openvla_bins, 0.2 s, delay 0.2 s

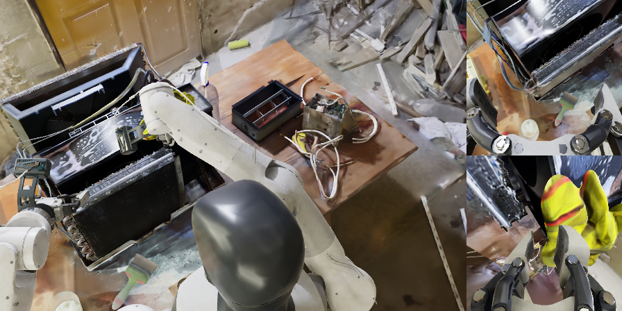R -189 -61 1210, -13 17 98, -29 -95 13, 26. L -405 87 1037, -2 -35 94, 100 -2 1, 126. Camera 1341, -1 -57 -82

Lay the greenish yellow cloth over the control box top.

128 128 128 128 128 128 54 128 128 128 128 128 128 255
